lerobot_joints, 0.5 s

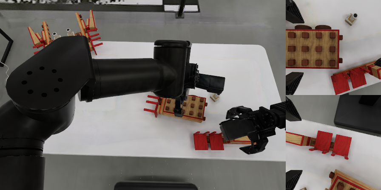R joints -118 -58 138 -134 -27 47 43, 330 -244 120, 0 0 -100, 96 27 0, 103. L joints 87 169 69 -82 46 41 -43, 451 -72 99, -6 -25 -97, -97 25 0, 103. Camera 213 86 740, 39 1 -92, 2 -100 0
{"right_j1.pos": -117.8, "right_j2.pos": -58.1, "right_j3.pos": 137.9, "right_j4.pos": -134.2, "right_j5.pos": -27.2, "right_j6.pos": 47.5, "right_j7.pos": 43.3, "right_grip.pos": 100, "left_j1.pos": 86.7, "left_j2.pos": 169.3, "left_j3.pos": 69.4, "left_j4.pos": -81.7, "left_j5.pos": 46.4, "left_j6.pos": 41.3, "left_j7.pos": -43.1, "left_grip.pos": 100}

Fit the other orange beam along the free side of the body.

{"right_j1.pos": -117.8, "right_j2.pos": -58.1, "right_j3.pos": 137.9, "right_j4.pos": -134.2, "right_j5.pos": -27.2, "right_j6.pos": 47.5, "right_j7.pos": 43.3, "right_grip.pos": 100, "left_j1.pos": 92.1, "left_j2.pos": 171.2, "left_j3.pos": 70.5, "left_j4.pos": -78.0, "left_j5.pos": 42.1, "left_j6.pos": 40.9, "left_j7.pos": -43.1, "left_grip.pos": 100}
